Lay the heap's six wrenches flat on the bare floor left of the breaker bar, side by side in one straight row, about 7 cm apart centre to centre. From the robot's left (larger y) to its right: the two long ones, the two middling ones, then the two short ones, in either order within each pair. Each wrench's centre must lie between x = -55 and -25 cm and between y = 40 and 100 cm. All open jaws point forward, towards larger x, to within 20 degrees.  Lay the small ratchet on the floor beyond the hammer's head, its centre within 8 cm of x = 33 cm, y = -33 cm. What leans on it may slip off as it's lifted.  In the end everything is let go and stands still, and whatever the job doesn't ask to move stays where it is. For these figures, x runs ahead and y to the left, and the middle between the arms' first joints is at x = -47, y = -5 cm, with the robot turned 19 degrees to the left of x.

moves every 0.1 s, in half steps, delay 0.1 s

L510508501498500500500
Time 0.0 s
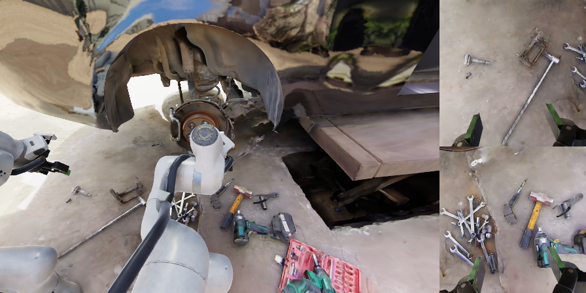C538 R490652400503587549600497500088e472613250 L327658404501589545600500498088e340609256

L518514500494500501500
L542530501492500499500
L557540503492498499500
L581558505492498499500
L591570507492498501500
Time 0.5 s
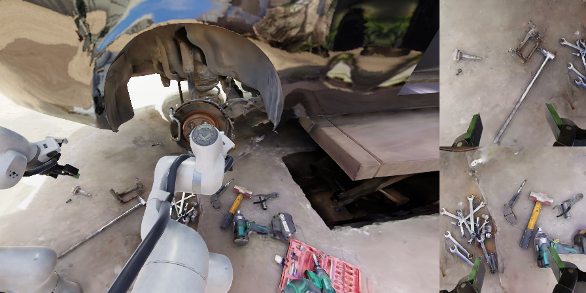C538 R490652400503587549600497500088e472613250 L339666404501592539600500499088e340606260

L608580510490500501500
L612582513490500499500
L617582519490498499460
L613582523490498499460
L614580531488498501460
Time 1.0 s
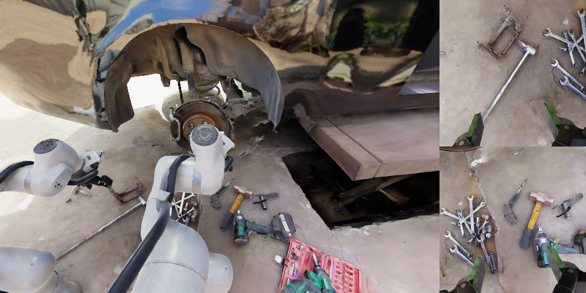C538 R490652400503587549600497500088e472613250 L367688407500595530600500499075e341595278

L615578537488498499460
L612574545488498499461
L607574552488498499471
L604570562488498501481
L607568570490500501491
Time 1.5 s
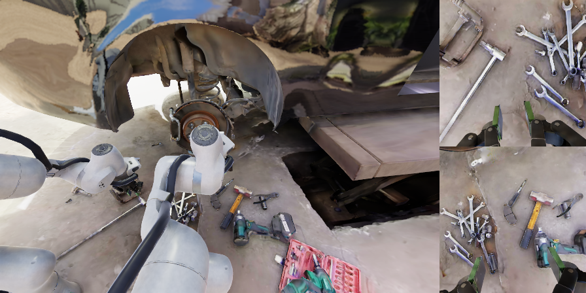C538 R490652400503587549600497500088e472613250 L396708418501598518600499500026e348586315

L602564579490500501500
L599562585490498501500
L595558590490498503500
L595556592492498503500
L593556588494498503500
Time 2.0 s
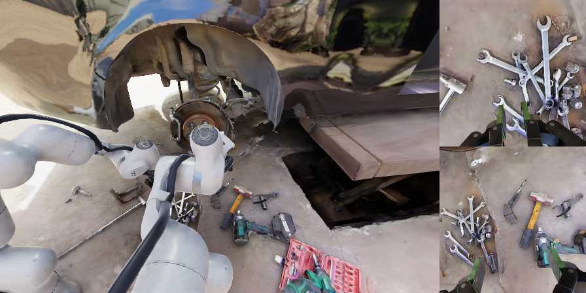C538 R490652400503587549600497500088e472613250 L422724439501600510600499501026e352597357

L587558587494500501500
L569564570
L555566558
L532562534
L516556520
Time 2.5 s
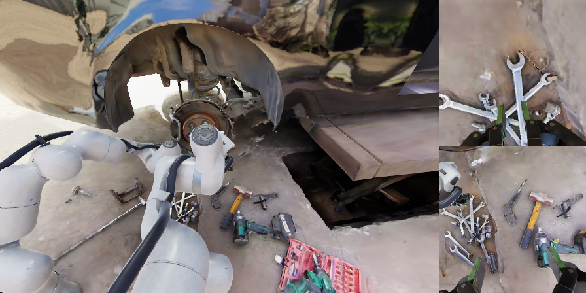C538 R490652400503587549600497500088e472613250 L439741455501600507600499501026e361616377

L503540506
L500528504
L502512502
L502504502
hold
